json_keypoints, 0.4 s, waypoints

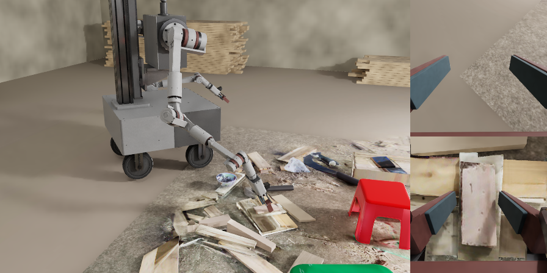R 272 -797 56, 46 1 -89, -5 -100 -4, 61. L 644 395 237, 75 1 -66, 0 -100 -2, 78. Base. Camera -610 -2113 972, 37 86 -34, 92 -40 0
{"right": {"points": [217.3, -798.7, 163.1, 274.2, -756.8, 57.9, 269.8, -838.0, 54.7]}, "left": {"points": [554.5, 394.2, 316.5, 644.1, 346.3, 236.0, 644.1, 444.5, 237.5]}, "base": [0.0, 0.0, 0.000]}

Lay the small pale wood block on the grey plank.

{"right": {"points": [218.0, -799.2, 177.5, 274.8, -748.5, 72.5, 269.2, -846.4, 68.1]}, "left": {"points": [554.5, 393.4, 316.8, 644.2, 345.7, 236.3, 644.3, 443.8, 238.2]}}
